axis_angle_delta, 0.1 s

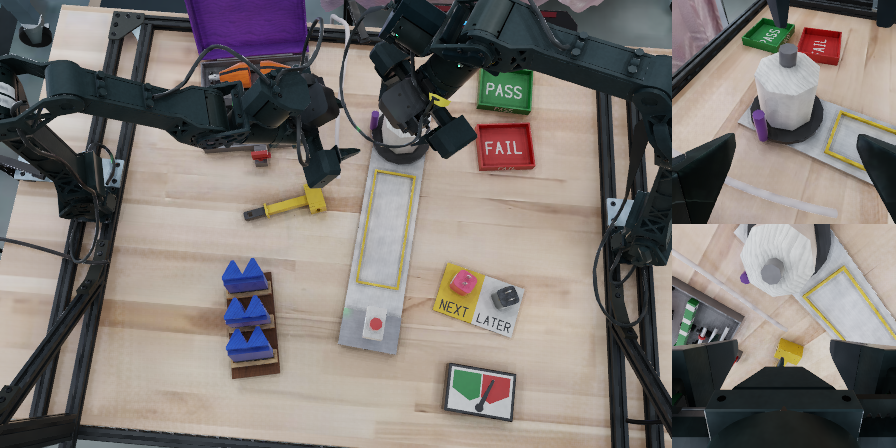R 134 -45 164, -8 34 -94, -75 -64 -16, 79. L 132 39 117, 29 -77 -57, -94 -35 0, 79. Camera -258 27 964, 26 2 -97, 8 -100 0

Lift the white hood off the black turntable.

right position: 1.3 -0.6 -0.8; rotation: -0.22 0.19 -0.96 14.0; gripper: 8.0
left position: 0.0 0.0 0.0; rotation: 0.25 -0.93 -0.25 0.1; gripper: 8.0
